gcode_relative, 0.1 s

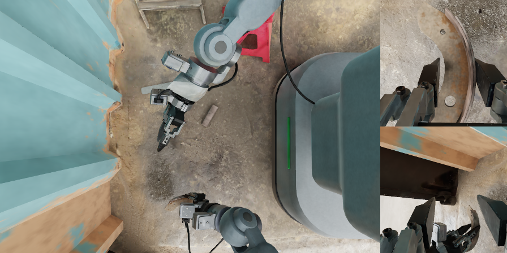R 426 4 327, 46 76 -46, 13 -57 -81, 47. L 362 207 91, 50 -3 -87, -4 -100 1, 34. Camera 343 0 1074, 0 -6 -100, -100 -1 0

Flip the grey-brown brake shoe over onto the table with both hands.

T1 G91 G1 X2.9 Y-20.5 Z-22.4 A-5.0 B0.7 C0.3 S46.0
T2 G91 G1 X0.5 Y-0.2 Z-15.3 A0.0 B-0.1 C0.0 S0.0
